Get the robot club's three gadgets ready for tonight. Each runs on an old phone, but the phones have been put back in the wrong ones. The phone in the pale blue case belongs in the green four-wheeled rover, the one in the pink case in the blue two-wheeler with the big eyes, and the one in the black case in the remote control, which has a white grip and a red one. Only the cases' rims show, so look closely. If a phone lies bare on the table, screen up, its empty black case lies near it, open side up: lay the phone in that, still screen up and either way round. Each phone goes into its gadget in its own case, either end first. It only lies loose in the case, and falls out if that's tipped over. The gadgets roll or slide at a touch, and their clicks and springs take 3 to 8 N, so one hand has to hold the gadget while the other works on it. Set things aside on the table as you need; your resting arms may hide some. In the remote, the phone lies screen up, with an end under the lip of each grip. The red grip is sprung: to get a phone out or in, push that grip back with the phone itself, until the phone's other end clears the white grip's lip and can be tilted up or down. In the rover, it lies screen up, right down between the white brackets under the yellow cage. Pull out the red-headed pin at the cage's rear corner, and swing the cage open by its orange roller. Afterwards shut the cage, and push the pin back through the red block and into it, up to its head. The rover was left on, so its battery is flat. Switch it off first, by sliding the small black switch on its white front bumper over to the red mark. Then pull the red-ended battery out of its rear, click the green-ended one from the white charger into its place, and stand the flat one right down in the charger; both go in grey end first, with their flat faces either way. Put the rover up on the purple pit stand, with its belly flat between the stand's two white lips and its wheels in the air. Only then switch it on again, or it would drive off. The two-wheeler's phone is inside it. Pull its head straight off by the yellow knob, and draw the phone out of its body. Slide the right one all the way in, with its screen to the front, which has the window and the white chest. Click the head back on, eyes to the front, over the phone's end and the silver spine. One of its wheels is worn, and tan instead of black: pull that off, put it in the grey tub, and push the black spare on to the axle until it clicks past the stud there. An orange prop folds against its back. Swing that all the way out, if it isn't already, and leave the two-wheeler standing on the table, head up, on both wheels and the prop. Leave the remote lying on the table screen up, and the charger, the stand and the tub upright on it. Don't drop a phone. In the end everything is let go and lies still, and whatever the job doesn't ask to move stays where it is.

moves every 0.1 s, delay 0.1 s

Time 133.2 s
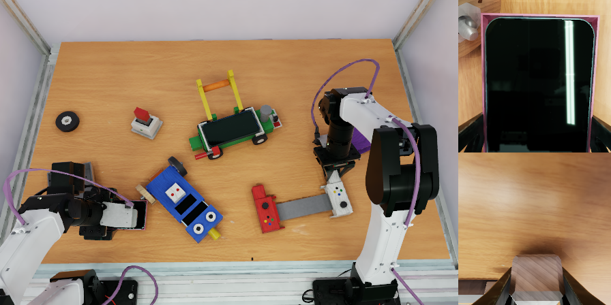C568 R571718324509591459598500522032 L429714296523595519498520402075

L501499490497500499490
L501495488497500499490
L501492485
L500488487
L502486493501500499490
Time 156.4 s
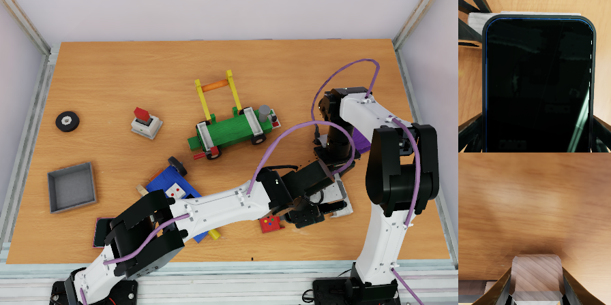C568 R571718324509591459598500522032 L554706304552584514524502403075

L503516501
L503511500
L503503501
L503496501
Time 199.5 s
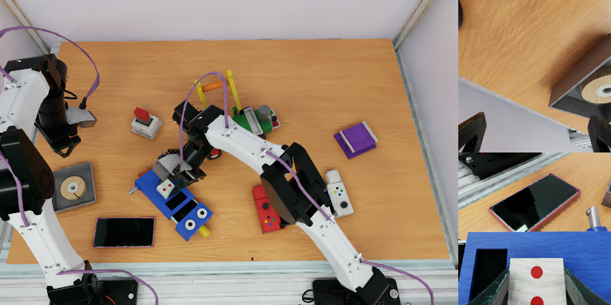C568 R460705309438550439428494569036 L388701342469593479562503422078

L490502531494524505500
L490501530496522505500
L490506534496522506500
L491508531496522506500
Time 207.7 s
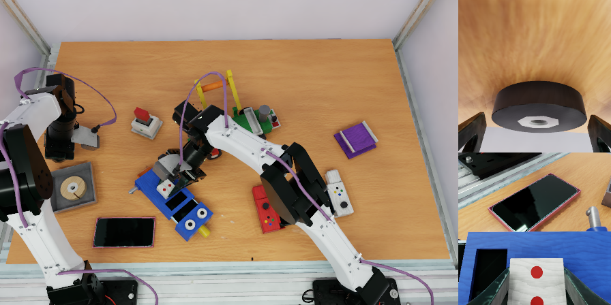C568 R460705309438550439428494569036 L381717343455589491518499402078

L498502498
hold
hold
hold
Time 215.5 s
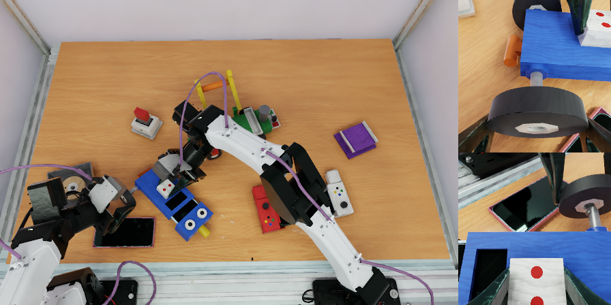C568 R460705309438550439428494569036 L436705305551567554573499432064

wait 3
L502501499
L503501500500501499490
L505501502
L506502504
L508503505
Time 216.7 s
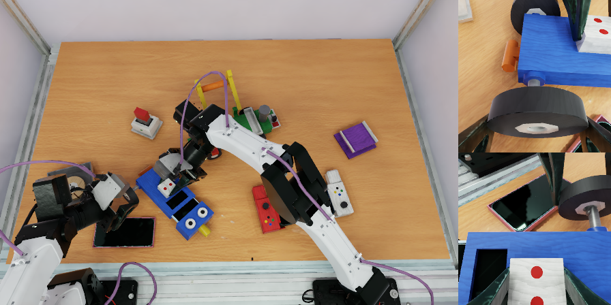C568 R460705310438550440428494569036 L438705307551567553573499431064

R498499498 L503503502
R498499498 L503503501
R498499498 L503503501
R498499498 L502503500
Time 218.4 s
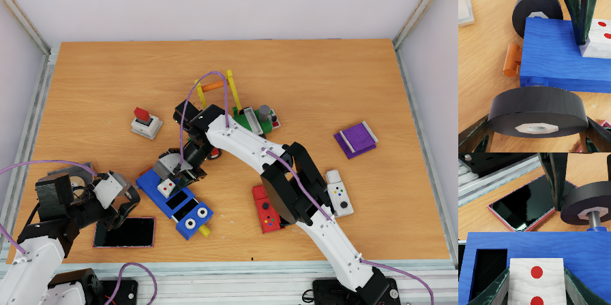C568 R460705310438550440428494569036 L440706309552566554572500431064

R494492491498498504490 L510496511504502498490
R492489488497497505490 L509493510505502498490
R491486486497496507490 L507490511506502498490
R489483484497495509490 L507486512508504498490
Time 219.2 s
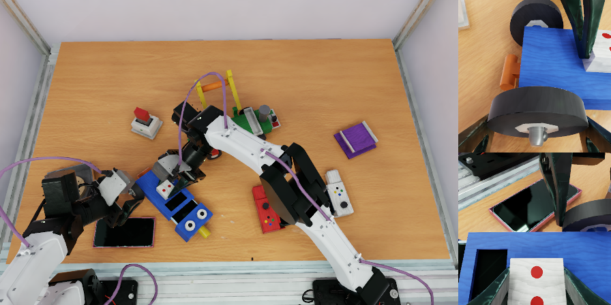C568 R459705309438550439428495569036 L441706310553566554572499431064

R493487491498497507490 L506489510506503499490
R495490495499498506490 L505491509505502499490
R496491495499498505490 L504492508505502500490
R497493497499499504490 L504494507504502500490
R498494499500499503490 L503495506503501500490
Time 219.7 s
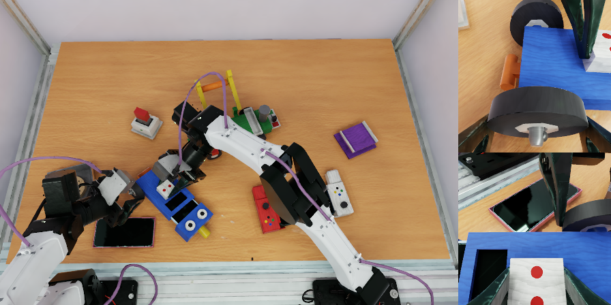C568 R460705309438550439428495569036 L441706310553566554572498431064

R500496501 L503496505
R501498503500500502490 L502498504502501501490
R502499505501501501490 L502499504501500501490
R502500506 L501500503
R502500505 L501500503
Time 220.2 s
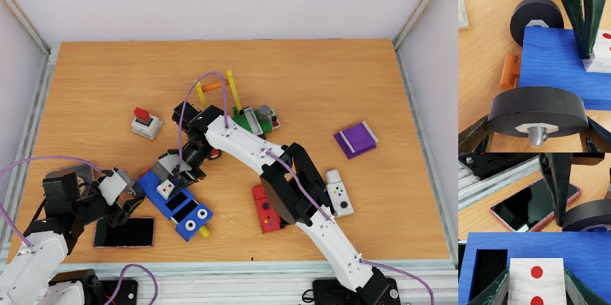C568 R460705309438550439428496569036 L441706310553566554572498431064

R502500505 L501500503
R502500505 L501500503
R502500505 L501500503
R502500504 L501500503
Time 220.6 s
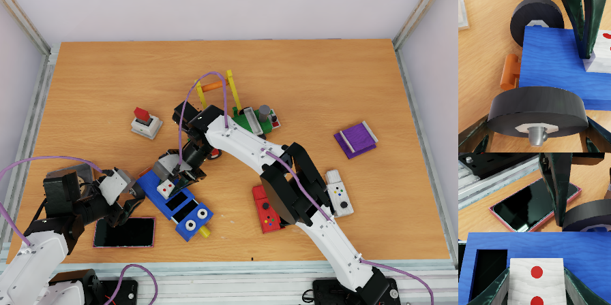C568 R460705309438550439428496569036 L441707310553566554572498431064

R502500504 L501499503
R502500504 L500500502
R501500504
R501500503
R501500503
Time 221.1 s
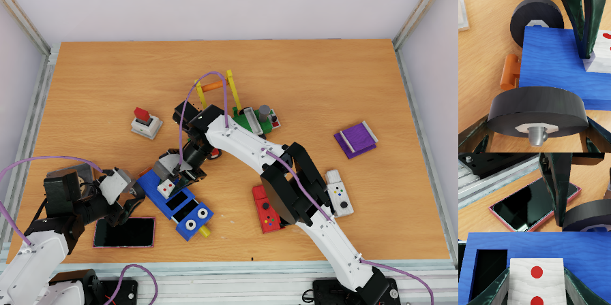C568 R460705310438550440428495570036 L442706311553565554572499431064

R501500503
R501500502
hold
hold
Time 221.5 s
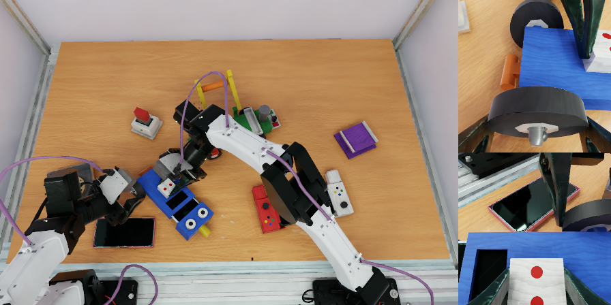C568 R460705310438550440428494570036 L442706311553565554572500431064

hold
hold
L500500499499500501520
L500500499499500501520
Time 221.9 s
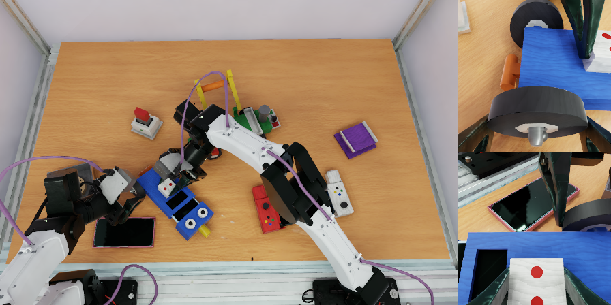C568 R460705310437549440428494570036 L442706311553565554571500430073

L500500499499500501516
L496500501
L495500501
L495500501
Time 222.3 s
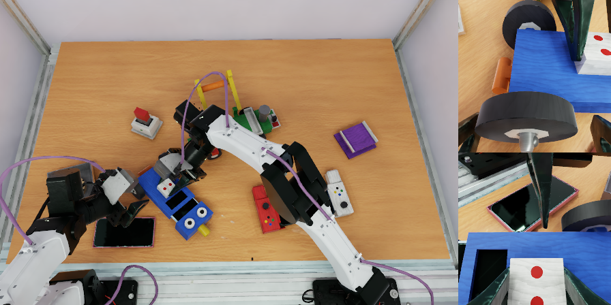C568 R460705310437549440428493570036 L443706311554565553570499429082

L496500501
L496499502
L496499503
L497498503
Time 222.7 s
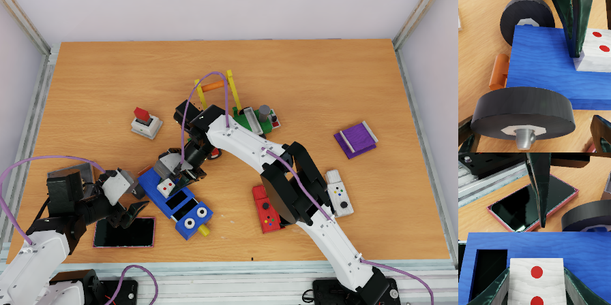C568 R460705310437549440428493570036 L443707310554566552571498430082

L498498503
L498498503
L492492496
L485487489
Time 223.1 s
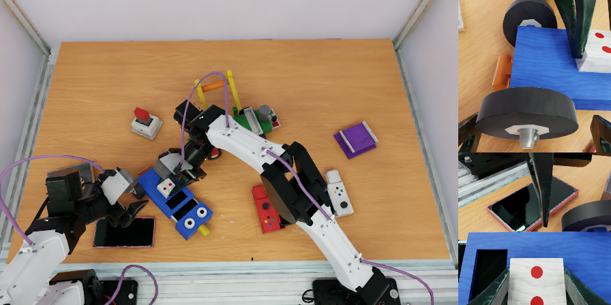C568 R460705310437549440428493570036 L442706310553566553571498430082

L484483483
L490481478500505501500
R499493502501502497490 L503484474498512504486
R497486504502504495490 L511485472497517507486
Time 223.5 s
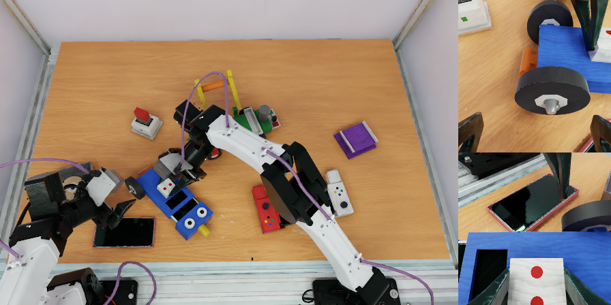C568 R460705310437549440429494570036 L435699308548568556573505431073

R494488512504510491490 L516487473497520510479
R491490520506514488490 L517489474497520511488
R489492528508519486490 L518494475497519513480
R487494534509521486490 L517497476497518514487
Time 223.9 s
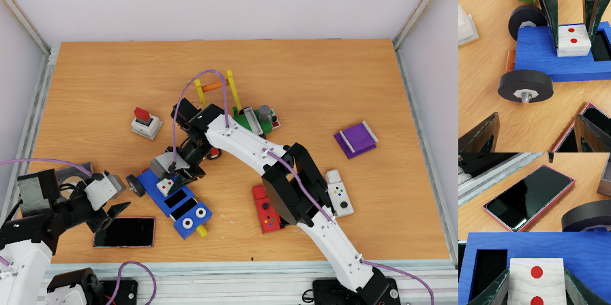C568 R459705312438557446435502576036 L439694303550572548560511421053

R487496535510520488490 L517499477497517515490
R487497534510518490490 L517500478498517515500
R489498526509512495490 L520502478498517517500
R489500518507508499490 L521503478499518518500
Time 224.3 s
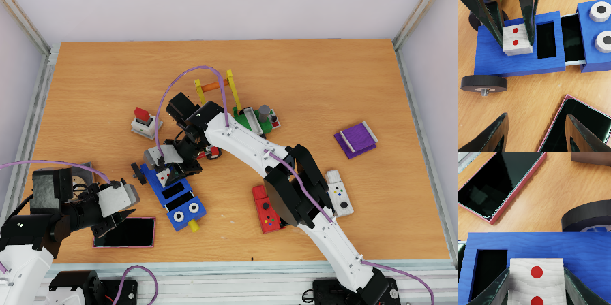C568 R458707319441569459449507586036 L445692298549579538543517411043

R488503513506503503490 L524504478499519519500
R489506510506502504490 L524505480499517520500
R490506508506501504490 L523507482500515519500
R491506507505500504490 L522509484500513519500
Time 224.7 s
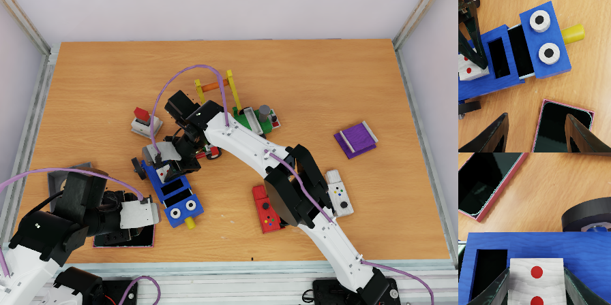C568 R457707321439570463452505588036 L456692291543586527514524404043

R493505505504500503490 L517509488501511518500
R495504503503500502490 L516508491502511517500
R495504503503500502490 L514506494502511516500
R495504503503500502490 L514507494503512516500
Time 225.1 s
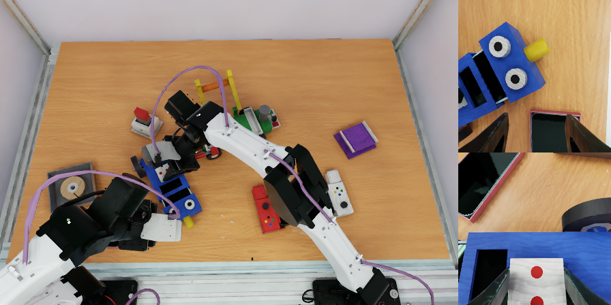C568 R456708322438570464452503588036 L463695286531593520491524403043

R495503503503500502490 L513507495503514516500
R497503501 L513508495503515515500
R498502500 L511509497503517515500
R499502499 L510509498504518516500
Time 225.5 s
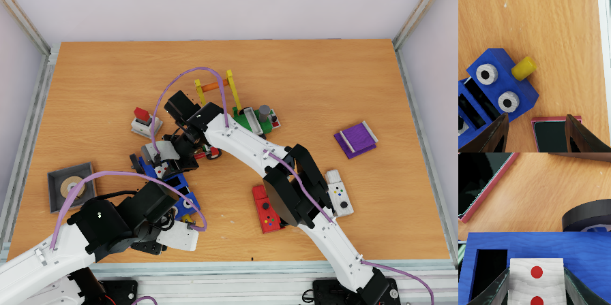C568 R455708323437569465452501588036 L468696285522596518477523406043

R499502499 L508509498504520516500
R499502499 L507509499504522516500
R499502499 L504510501504523516500
R499502499 L503511502504523517500
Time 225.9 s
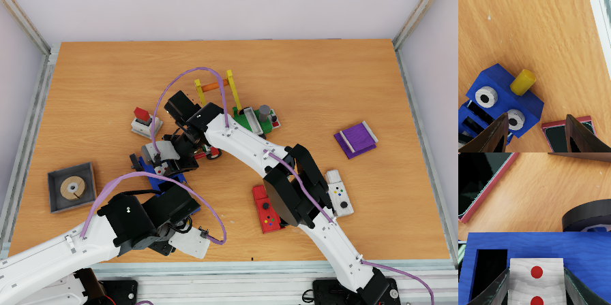C568 R455708323437569465452501588036 L472699286512598516454520414043

R499502499 L502511503504524517500
L501511503504524517500
R500502499 L500510504504524516500
L499510504504524516500
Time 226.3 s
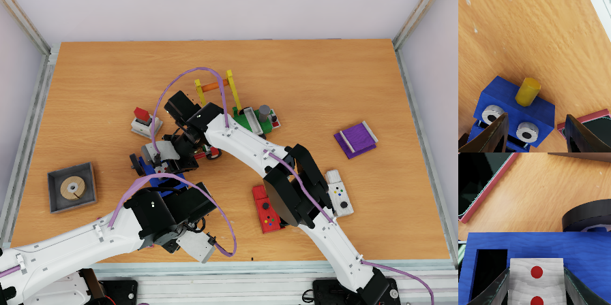C568 R455708323437569465452501588036 L475702288503598517435515425043

L498507502503518512500
L498507501503517512500
L499506501503517512500
L500506501503516512500
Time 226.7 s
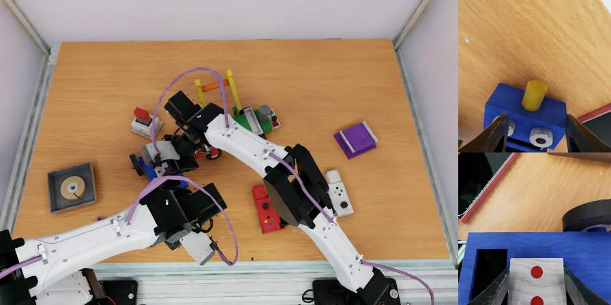C568 R455708323437569465452501588036 L475704289498598519425511435043

L499507501503517512500
L497508502503517513500
L497507502503517512500
L497505501502513510500
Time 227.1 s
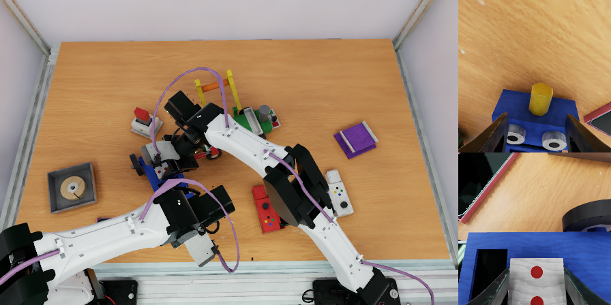C568 R455708323437569465452501588036 L476706290492597521416506445043

L496503499502509507500
L497501498501506505500
L496501498501504505500
L497501497501504504500
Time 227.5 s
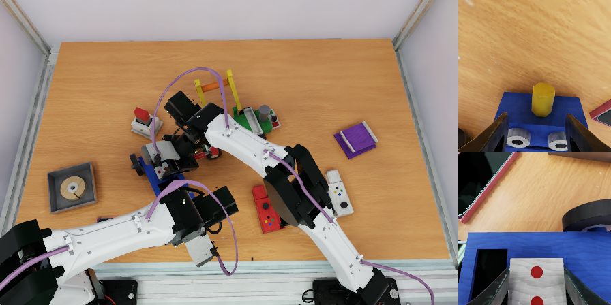C568 R455708323437569465452500588036 L477706291491597523414504450043

L496501497501503504500
L496502497501503504500
L495502497500502504500
L495502498500501503500
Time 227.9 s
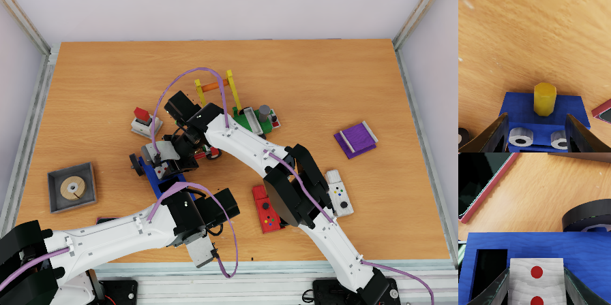C568 R455708323437569465452500588036 L476706290489596524412502452043

L496501498
L497501499
L498501499
L499501499
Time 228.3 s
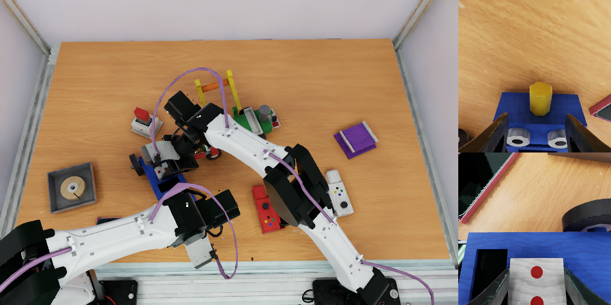C568 R455708323437569465452500588036 L476707290488596524412501453043

L499501499
L499501499
L499501499
L499501499
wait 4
L499507501
L498512503500499500500
L498515504
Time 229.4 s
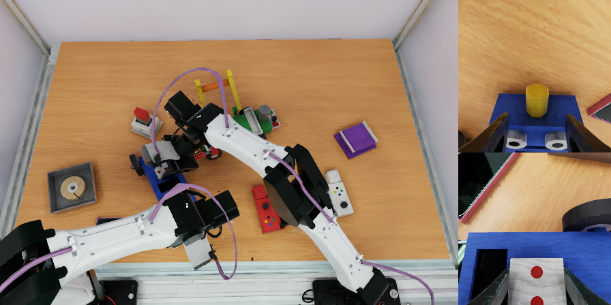C568 R455708323437569465452500588036 L474708289486596523412498453043

L502512506
L505511507
L505510509
L504511509
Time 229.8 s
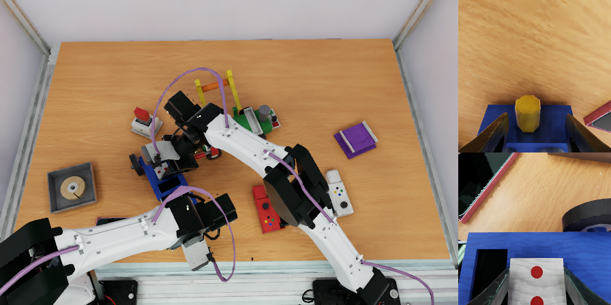C568 R455708323437569465452500588036 L474711289486596523412499453043

L502512509
L502512509
L502510509
L503506508
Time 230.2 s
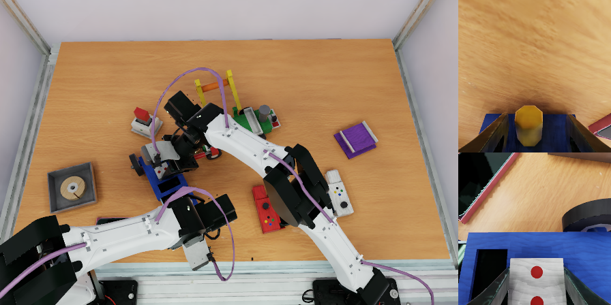C568 R455708323437569465452500588036 L474714290486596523412498453043

L503504508
L503502508
L502502507
L502502507
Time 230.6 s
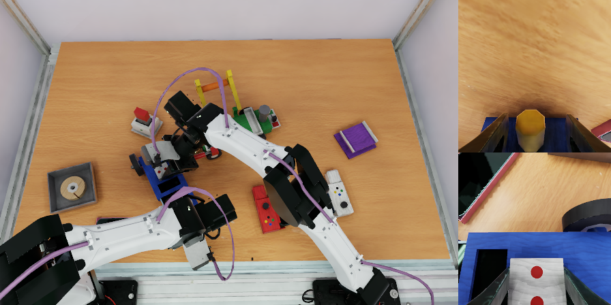C568 R455708323437569465452500588036 L474715290487596523412499453043

L501502505
L502501504
L502500502
hold
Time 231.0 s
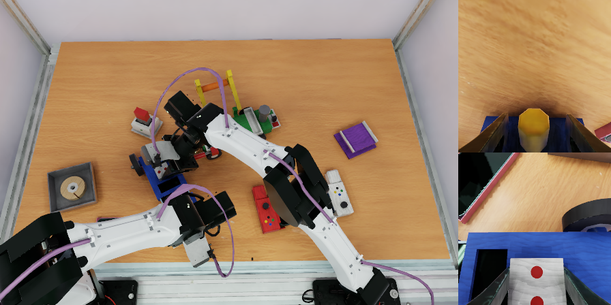C568 R455708323437569465452500588036 L474715292487596523412500452043

hold
hold
L500499500500500501495
L500499500500500501495
L500499500500500500494
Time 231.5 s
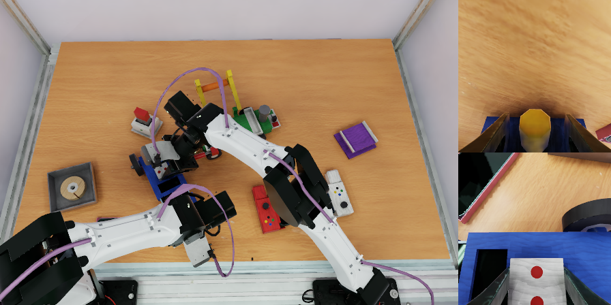C568 R455708323437569465452500588036 L474716292487596523412499452039

L502498501501500500494
L502498501501500499494
L502498501501500499494
L502498501501500499494
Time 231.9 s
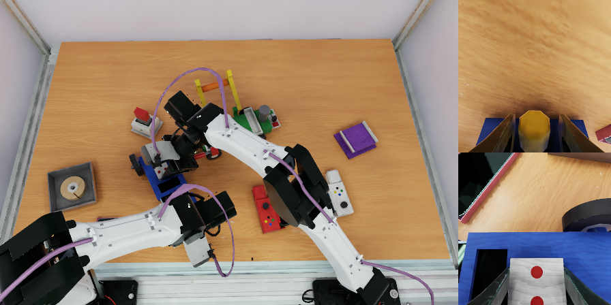C568 R455708323437569465452500588036 L474716292487596523412499452031

L502498501501500500494
L502498501501500500494
L502498501501500499494
L501499500500500500494
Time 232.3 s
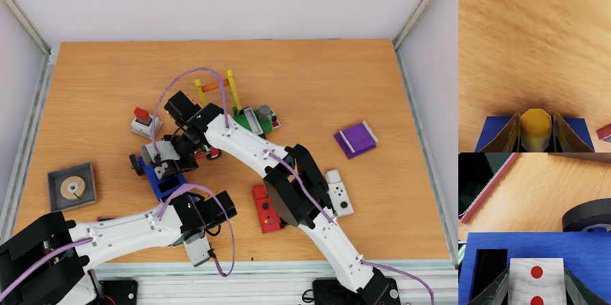C568 R455708323437569465452500588036 L474715292487596524412500452022

L501500499500500500494
L501500499500500500494
L501500499500500500494
L500500500500500500495
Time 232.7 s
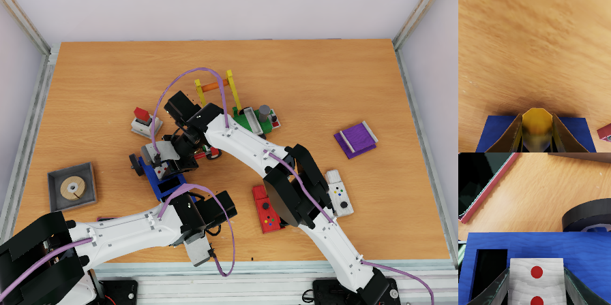C568 R455708323437569465452500588036 L474715292487596524412500452020

L500500500500500500507
hold
hold
hold
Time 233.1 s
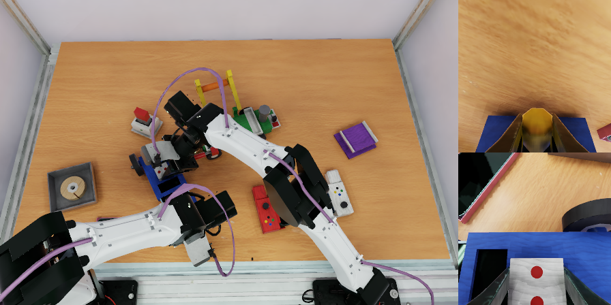C568 R455708323437569465452500588036 L474715292487596524412500452020

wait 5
R500498505502501501490 L504501492498501499500
R501496510505502502490 L509502484495502497500
R501494513508502504490 L512503478493502496500
R500491517511503505490 L514503473491503496500
R499489522513503507490 L516504468489503495500
R497486528515504508490 L518505464487503494500
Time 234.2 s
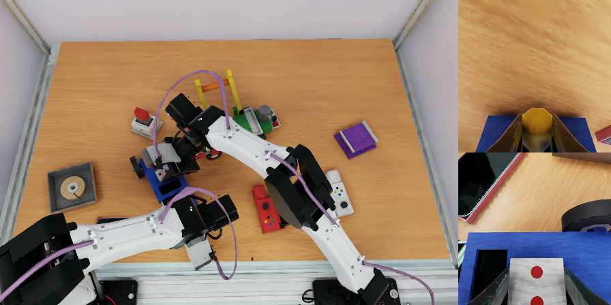C568 R456708320436569466452499588036 L476715289487596523412500453020

R496485532516505508490 L518504465487503493500
R495485533516505508490 L516504470488502493500
R495485534515505507490 L512504477489501494500
R495486534514505507490 L509504482490500495500
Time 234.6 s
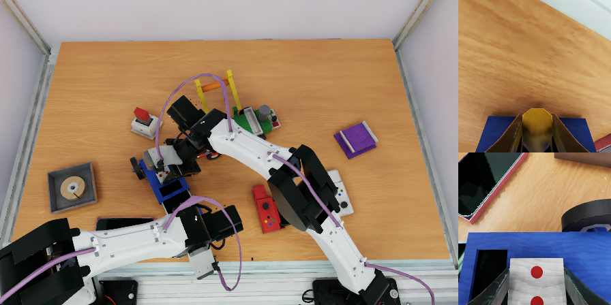C568 R457707320435568467452496588036 L478716284489597520411499455020

R494489528511504505490 L509502482493500497500
R494491524508503503490 L509502482496499498500
R494493521506502502490 L509501482498499499500
R494494518505502502490 L507501487
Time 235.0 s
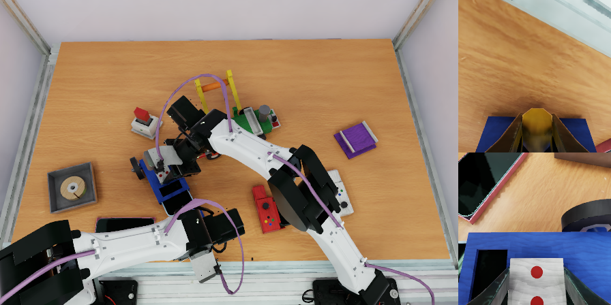C568 R456707320436569467452497588036 L480715281491598519410500456020

R495496517502501502490 L503501492501497501500
R495497514501501501490 L500501494502497502500
R496499512499501500490 L500500495504497503500
R496500509497500500490 L498500496505498504500
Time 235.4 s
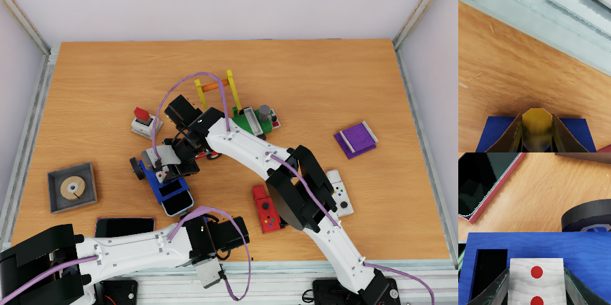C568 R456708320438570466452500588036 L482715280492597521411502455020

R497500508 L497500498504498504500
R497499508 L495501498502498504500
R499500508 L494501499501498504500
R499499508 L494501498501499504500
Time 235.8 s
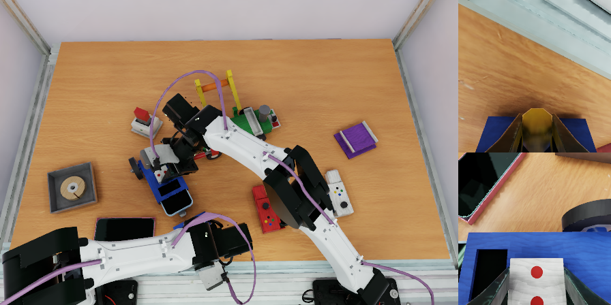C568 R455708320438570465451500587036 L483715280490597524412503453020

R499499508 L494501498500499503500
R499499508 L494501498
R500499507 L496501498
R501499507 L497501499
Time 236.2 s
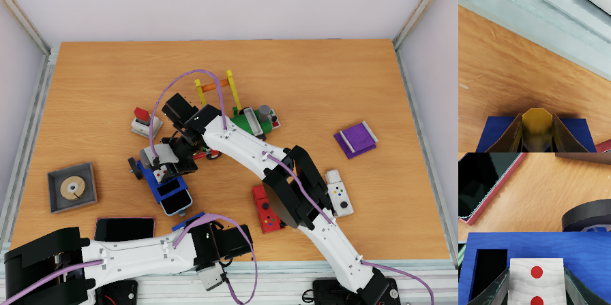C568 R455708321438570464450501587036 L482715279488596524412501453020

R501499506 L498501499
R501499506
R501499505
R501499504
